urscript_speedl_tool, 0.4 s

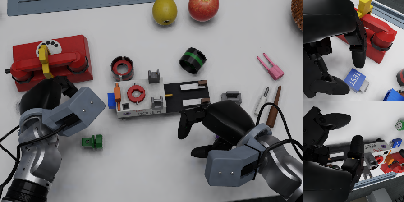R 73 698 167, -55 80 -22, -59 -19 79, 27, tips 4 66 127, 3 100 122, -41 42 60. L -149 733 252, 49 87 9, 22 -2 -98, 34, tips 4 -62 120, 1 -110 126, -40 -49 61. Camera 776, 0 94 34, 100 0 0

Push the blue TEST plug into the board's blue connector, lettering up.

speedl(in_tool([0.000, 0.000, 0.000, 0.00, 0.00, 0.00]), a=5) # right
rq_move(169) # right
set_thumb([0.000, 0.000, 0.000]) # right
set_index([0.000, 0.000, 0.000]) # right
set_middle([0.000, 0.000, 0.000]) # right
speedl(in_tool([-0.010, -0.001, 0.022, 0.02, -0.18, -0.01]), a=5) # left
rq_move(147) # left
set_thumb([0.000, 0.000, 0.000]) # left
set_index([0.000, 0.000, 0.000]) # left
set_middle([0.000, 0.000, 0.000]) # left
